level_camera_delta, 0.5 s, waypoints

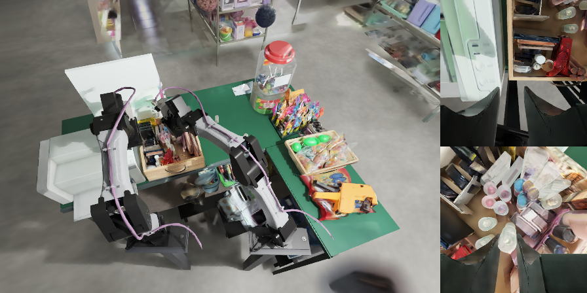R -191 809 592, -57 69 44, 59 -1 80, 18. L -300 707 453, -14 87 47, 95 -1 30, 27. Camera 937, 2 84 54, 100 -2 0

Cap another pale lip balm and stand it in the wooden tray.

R514495485496500497482 L500500501500499500499
